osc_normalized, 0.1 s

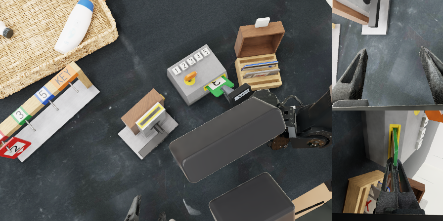R 308 -151 75, 82 5 -57, 57 5 82, 4. L 160 136 146, 59 -48 -65, -81 -34 -48, 67. Camera 199 76 817, 18 -10 -98, -49 -87 0

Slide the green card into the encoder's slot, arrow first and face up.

[0.016, 0.006, -0.006, 0.014, -0.002, -0.001, 1.00, 0.000, 0.000, 0.000, 0.000, 0.000, 0.000, -0.44]
